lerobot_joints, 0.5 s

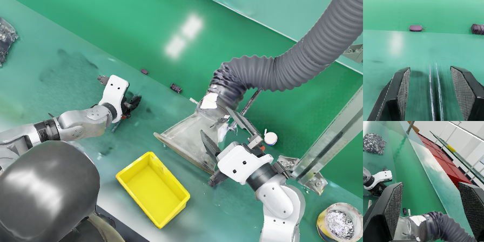R joints -42 -89 20 -7 71 -14 47, 291 -102 344, 37 93 -2, 79 -30 53, 56. L joints -32 49 -38 4 -69 15 33, 385 191 29, 85 5 -52, 7 -100 1, 42. Camera 14 -213 964, 36 24 -90, 55 -83 0
{"right_j1.pos": -42.5, "right_j2.pos": -88.6, "right_j3.pos": 20.4, "right_j4.pos": -7.2, "right_j5.pos": 71.4, "right_j6.pos": -14.1, "right_j7.pos": 47.4, "right_grip.pos": 68, "left_j1.pos": -31.7, "left_j2.pos": 48.6, "left_j3.pos": -37.5, "left_j4.pos": 4.0, "left_j5.pos": -68.6, "left_j6.pos": 14.8, "left_j7.pos": 33.4, "left_grip.pos": 51}

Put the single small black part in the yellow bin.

{"right_j1.pos": -42.5, "right_j2.pos": -88.6, "right_j3.pos": 20.4, "right_j4.pos": -7.2, "right_j5.pos": 71.4, "right_j6.pos": -14.1, "right_j7.pos": 47.4, "right_grip.pos": 68, "left_j1.pos": -49.4, "left_j2.pos": 42.9, "left_j3.pos": -47.2, "left_j4.pos": 33.3, "left_j5.pos": -71.7, "left_j6.pos": 12.0, "left_j7.pos": 20.4, "left_grip.pos": 51}
